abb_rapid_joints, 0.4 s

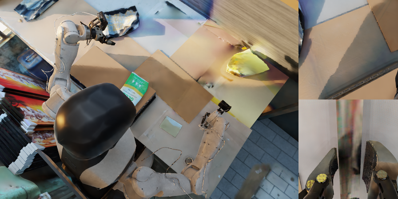R joints -33 -46 43 -74 -33 21 73, 553 -346 44, 34 -1 -94, -2 -100 0, 31. L joints 77 -49 -123 -106 23 -29 -81, 458 449 269, 75 -30 -58, -38 -93 -1, 120. Camera 125 -174 1198, 20 19 -96, 68 -73 0
T_ROB_R: MoveAbsJ [-32.6,-46.2,43.1,-74.0,-33.1,20.6,73.3], vmax, fine, tool0;
T_ROB_R: g_MoveTo 30.6;
T_ROB_L: MoveAbsJ [76.5,-49.1,-123.2,-105.7,23.1,-29.4,-80.8], vmax, fine, tool0;
T_ROB_L: g_MoveTo 120.2;

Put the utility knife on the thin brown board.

T_ROB_R: MoveAbsJ [-28.7,-51.7,40.2,-68.7,-34.0,10.5,73.3], vmax, fine, tool0;
T_ROB_R: g_MoveTo 9.4;
